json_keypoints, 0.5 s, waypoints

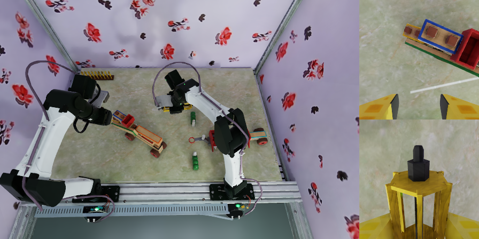R 395 -34 118, 27 27 -92, 93 17 32, 44. L 261 251 229, 29 -7 -95, -20 -98 1, 40. Camera -121 -44 912, 48 -3 -88, -2 -100 2
{"right": {"points": [362.8, -66.2, 229.0, 365.7, -38.8, 107.9, 424.9, -28.3, 128.4]}, "left": {"points": [226.3, 258.8, 343.6, 254.9, 221.2, 229.3, 267.1, 280.1, 228.8]}}

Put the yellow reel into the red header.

{"right": {"points": [348.1, -121.1, 273.0, 367.6, -86.5, 159.3, 386.5, -92.2, 162.6]}, "left": {"points": [226.3, 258.6, 343.6, 254.9, 221.2, 229.3, 267.1, 279.6, 228.8]}}
